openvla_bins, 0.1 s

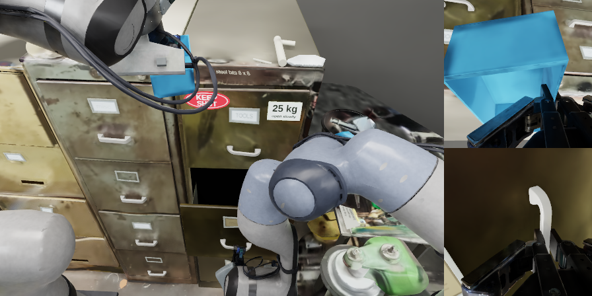R 51 359 1029, -2 -30 95, -18 94 29, 13. L -146 -182 620, -6 18 98, -100 5 -7, 4. Camera 1828, 0 -74 -67

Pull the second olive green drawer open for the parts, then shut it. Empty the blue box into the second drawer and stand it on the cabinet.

129 116 141 128 128 128 0 133 114 138 126 129 129 0
